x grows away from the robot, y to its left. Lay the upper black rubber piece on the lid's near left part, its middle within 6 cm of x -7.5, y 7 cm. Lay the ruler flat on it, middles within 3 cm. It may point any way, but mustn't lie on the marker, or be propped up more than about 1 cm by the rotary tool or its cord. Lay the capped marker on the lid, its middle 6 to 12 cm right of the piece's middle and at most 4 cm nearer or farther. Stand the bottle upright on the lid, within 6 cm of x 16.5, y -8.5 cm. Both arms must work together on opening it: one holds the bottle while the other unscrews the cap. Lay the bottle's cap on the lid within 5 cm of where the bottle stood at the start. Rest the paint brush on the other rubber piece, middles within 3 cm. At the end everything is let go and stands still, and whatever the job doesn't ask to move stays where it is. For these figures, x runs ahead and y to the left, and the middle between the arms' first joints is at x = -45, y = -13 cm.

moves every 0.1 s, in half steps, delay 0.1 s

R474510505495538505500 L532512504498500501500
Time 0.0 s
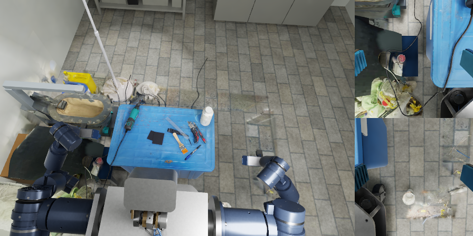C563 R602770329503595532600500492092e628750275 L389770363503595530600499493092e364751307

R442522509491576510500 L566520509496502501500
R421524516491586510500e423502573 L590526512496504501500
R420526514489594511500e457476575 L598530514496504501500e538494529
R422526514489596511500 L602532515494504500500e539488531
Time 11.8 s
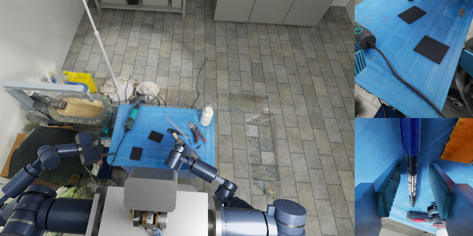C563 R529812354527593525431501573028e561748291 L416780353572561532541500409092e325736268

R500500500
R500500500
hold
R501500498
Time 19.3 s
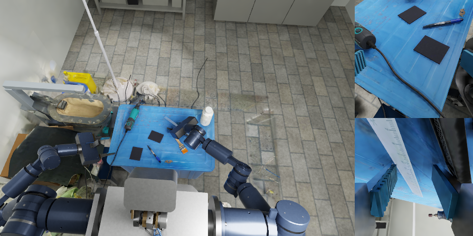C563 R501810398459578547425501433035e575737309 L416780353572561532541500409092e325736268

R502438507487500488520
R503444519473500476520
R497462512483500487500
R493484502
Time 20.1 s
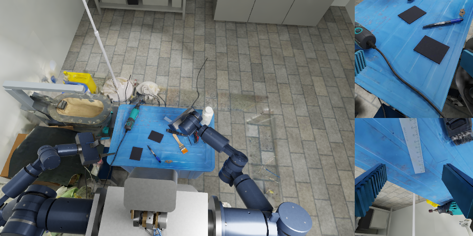C563 R501797400467587538425501433055e569725316 L416780353572561532541500409092e325736268

R524522488505476505488
R530532487503478505487
R529536491503478503489
R514538493501488502500
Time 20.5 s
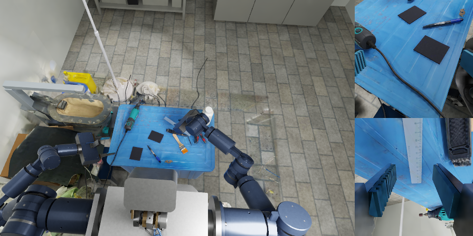C563 R506802398459585534438501422035e576729315 L416780353572561532541500409092e325736268

R502538499
R500532500
R499526498
R498514499
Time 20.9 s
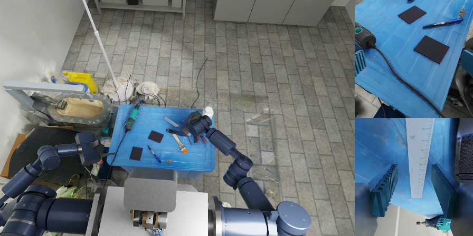C563 R508810398458584533439501421033e576731314 L416780353572561532541500409092e325736268

hold
hold
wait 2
R500502500
R500502500
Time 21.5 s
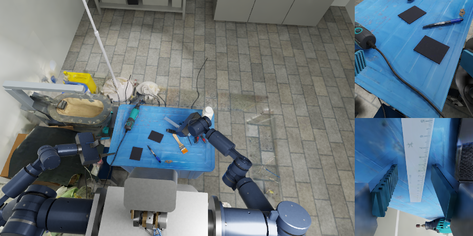C563 R508811398458584533439500421033e574731313 L416780353572561532541500409092e325736268

R500504500
R500506500
R500504500
R500500500
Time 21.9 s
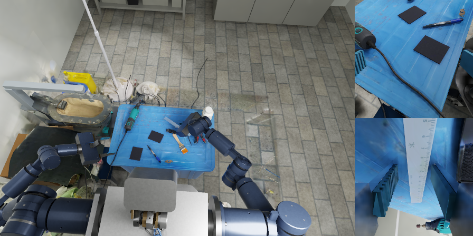C563 R508811398458584533439500421032e574731313 L416780353572561532541500409092e325736268

R500500500
R488504497
R496500499
hold
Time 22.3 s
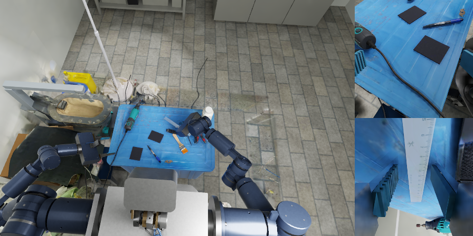C563 R508811398457584533439500421032e574731313 L416780353572561532541500409092e325736268

R500500500500500500467
R500500500500500500467
R502502501500500500487
R501502498
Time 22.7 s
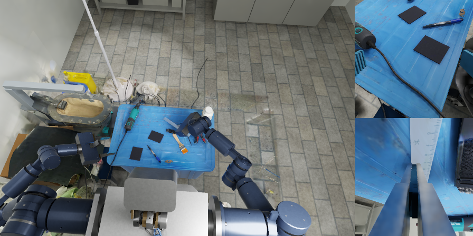C563 R507811398457584533439500421000e574731313 L416780353572561532541500409092e325736268

hold
hold
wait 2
R500496500
R500492500502502499500
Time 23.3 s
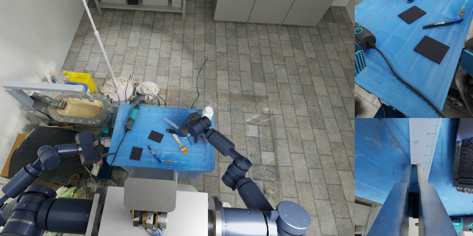C563 R507811398457584533440500420000e574731313 L416780353572561532541500409092e325736268

R489494501502502499528
R481498503501498498528
R485498500500498500513
R494500498
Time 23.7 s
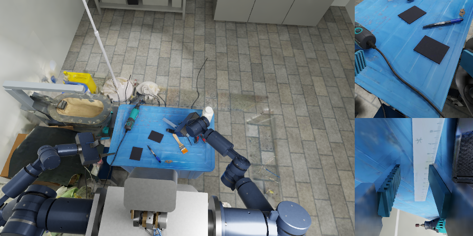C563 R505810398458584533439501421028e573731313 L416780353572561532541500409092e325736268

R498502501
R499504502
hold
hold
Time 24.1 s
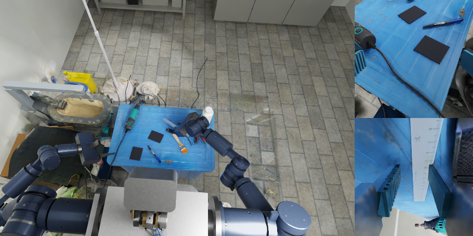C563 R505811398458584534439501421028e572730313 L416780353572561532541500409092e325736268

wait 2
R503500503
R504500507
R506500510
R506500508
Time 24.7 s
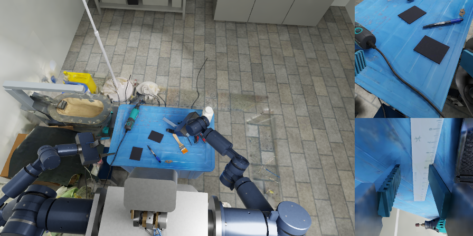C563 R506811399458584534439501421028e571730313 L416780353572561532541500409092e325736268

R503500505
R501490502
R500482500
R498486499
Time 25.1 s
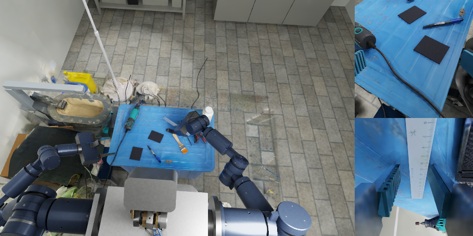C563 R506810399457584533440501420028e571729314 L416780353572561532541500409092e325736268

R501494498
R499498498
R498500499
R496502499
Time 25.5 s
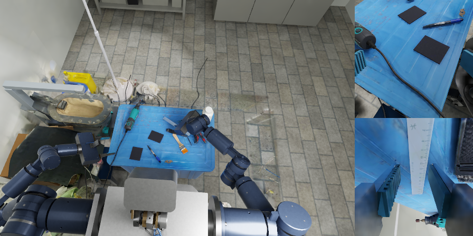C563 R506808399457584534440501420028e572729314 L416780353572561532541500409092e325736268

R494502498
R495500497
R495500497
R496502499
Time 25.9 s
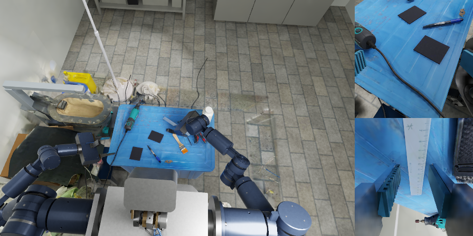C563 R505808399457584534439501420028e572729314 L416780353572561532541500409092e325736268

R496502499
R496500499
R498502499
R498504499
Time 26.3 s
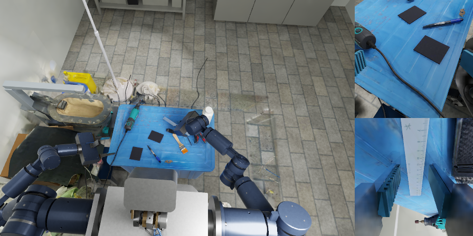C563 R505809399458584534439501421028e571729314 L416780353572561532541500409092e325736268

hold
hold
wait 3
R500506500
R500510500
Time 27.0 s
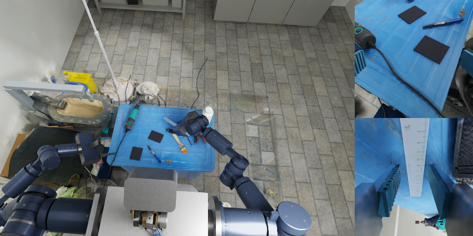C563 R505809399458584534439501421028e571729314 L416780353572561532541500409092e325736268

R500510500
R500508500
R500504500
hold
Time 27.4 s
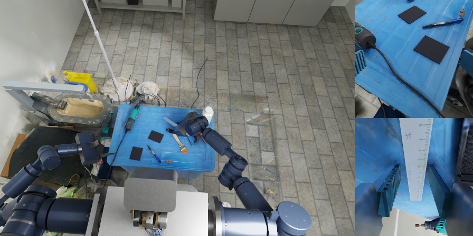C563 R505811399458584534439502421028e569729313 L416780353572561532541500409092e325736268

hold
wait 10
R500500500500500500495
R500500500500502500495
R500500500500502500492
